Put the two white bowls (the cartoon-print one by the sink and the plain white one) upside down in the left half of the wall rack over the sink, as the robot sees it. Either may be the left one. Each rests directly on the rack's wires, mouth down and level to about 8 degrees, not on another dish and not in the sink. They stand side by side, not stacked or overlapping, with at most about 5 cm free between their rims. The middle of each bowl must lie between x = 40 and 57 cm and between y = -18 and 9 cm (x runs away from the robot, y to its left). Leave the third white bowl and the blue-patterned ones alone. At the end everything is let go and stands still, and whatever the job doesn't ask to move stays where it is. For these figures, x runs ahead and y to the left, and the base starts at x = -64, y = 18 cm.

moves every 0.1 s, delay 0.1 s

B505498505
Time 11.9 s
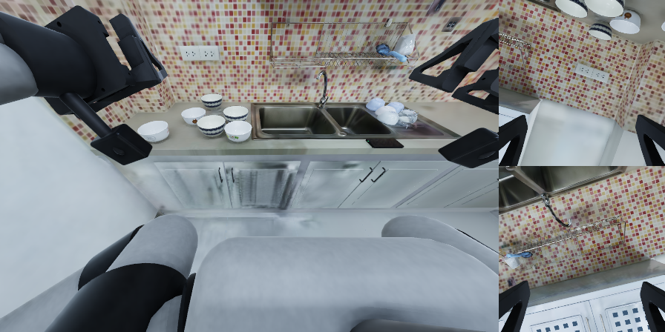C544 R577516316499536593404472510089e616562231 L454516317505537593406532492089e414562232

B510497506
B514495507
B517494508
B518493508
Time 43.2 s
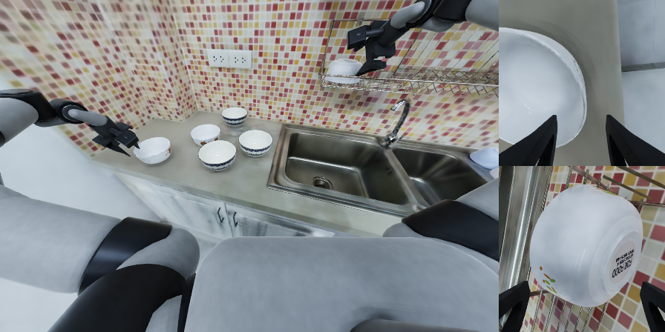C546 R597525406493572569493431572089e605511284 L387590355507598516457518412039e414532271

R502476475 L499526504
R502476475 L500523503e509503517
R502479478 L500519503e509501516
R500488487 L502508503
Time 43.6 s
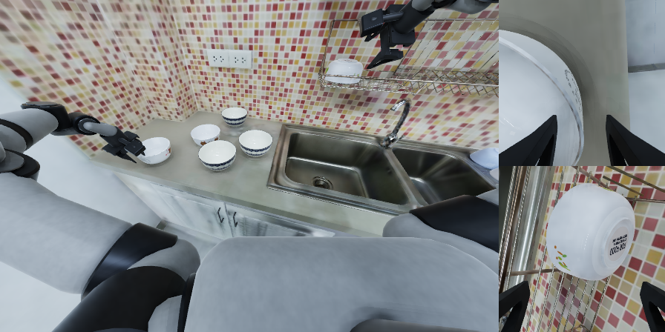C546 R598518398493572569493431572089e609509277 L386600356507599515457516411039e417534276

R500491489 L503500504
R500493488 Le504497506
R500490488 Le504495507
R499490490 L502499502
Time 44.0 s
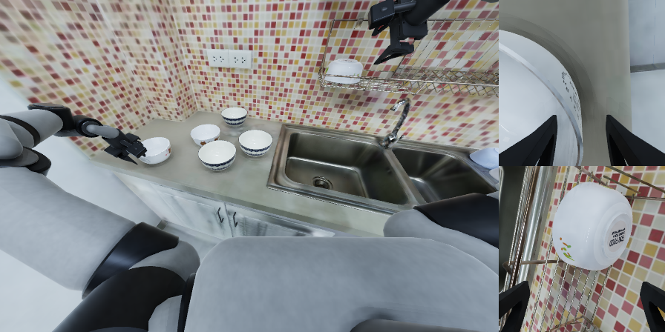C546 R599514394493572569493431572089e611509274 L385602357506599515457516411039e418534278

R499493491 L504498503
R499494492
R499494492 L499502498
R499493492 L499502498e504496506
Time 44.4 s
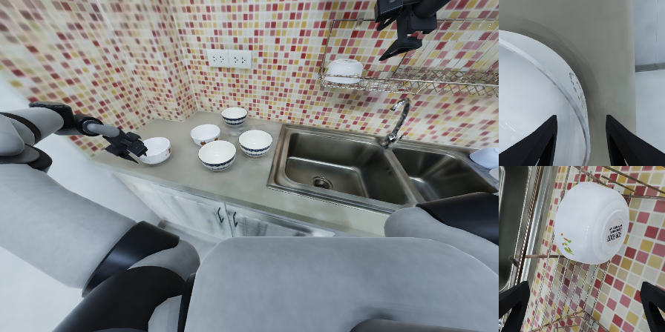C546 R599512391493572569493430572089e612509272 L386601358507599515456517412039e418533279

R499494493 Le505496507
R499496495 L501498502
R498499497 L503498503
R498500497
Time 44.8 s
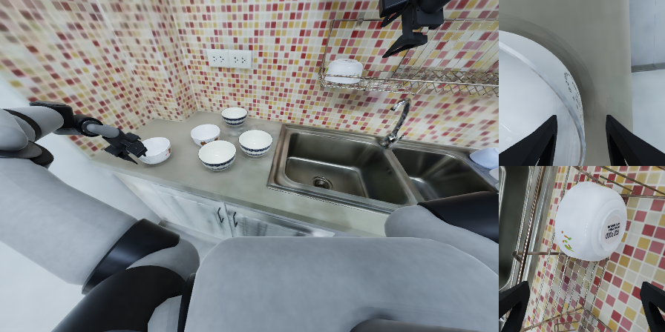C546 R599510389493572569493430571089e613509271 L386601357506599515456516411039e419531280

R499500497 L499502499
R499500498 L498502499
hold
hold
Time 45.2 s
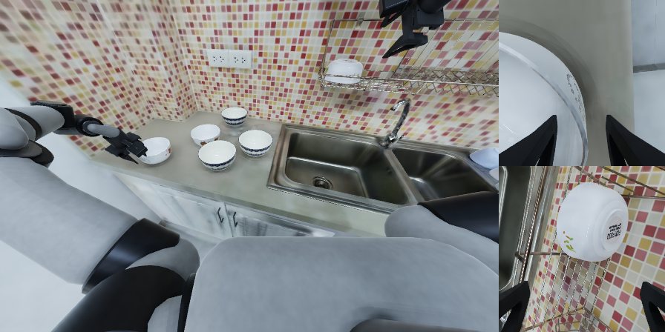C546 R599510389493572569493431572089e613510271 L386601357507599515456516412039e419531280

hold
hold
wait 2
L500501500499500500460
L500501500499500500460
